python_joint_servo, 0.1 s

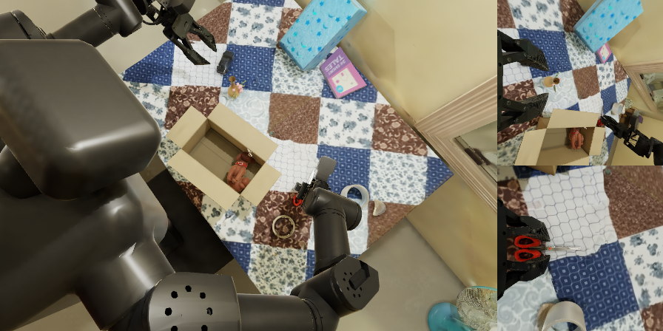R joints -49 -37 91 -69 -78 35 -13, 401 -226 20, 21 11 -97, 48 -88 0, 31. L joints 12 36 10 -102 -5 22 -69, 386 307 217, 32 -60 -73, -86 -51 4, 48. Camera 159 -190 1087, 12 15 -98, 79 -61 0
right.servo_j([-0.847, -0.648, 1.589, -1.211, -1.361, 0.620, -0.225])
right.gripper.move(0.031)
left.servo_j([0.204, 0.624, 0.178, -1.772, -0.093, 0.377, -1.212])
left.gripper.move(0.048)

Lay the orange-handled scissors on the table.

right.servo_j([-0.844, -0.647, 1.591, -1.208, -1.358, 0.616, -0.223])
right.gripper.move(0.032)
